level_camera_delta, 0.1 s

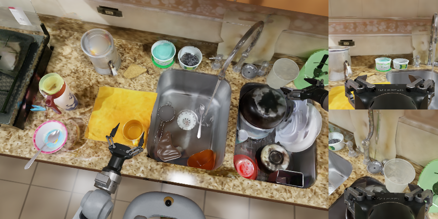R 507 858 416, -22 70 68, 93 -5 36, 102. L -123 881 242, 32 13 94, 95 0 -33, 100. Camera 1265, 0 94 33, 100 0 0

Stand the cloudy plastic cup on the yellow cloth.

R486513529497501494500 L500500500500500500501
